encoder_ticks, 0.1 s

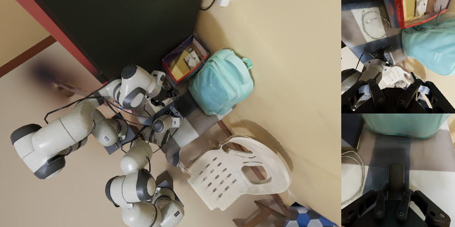R joints 95 40 -37 -130 29 174 32, 397 127 17, 39 3 -92, 8 -100 1, 52. L joints 7 -42 -11 -152 -38 124 -60, 403 182 371, 30 -40 -86, 90 -19 40, 88. Camera 293 29 1317, 7 11 -99, 81 -58 0
3124,2502,1629,570,2382,4031,2416,52,2127,1574,1923,324,1620,3460,1369,88

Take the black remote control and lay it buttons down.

3124,2502,1629,570,2382,4031,2416,20,2127,1574,1923,324,1620,3460,1369,88
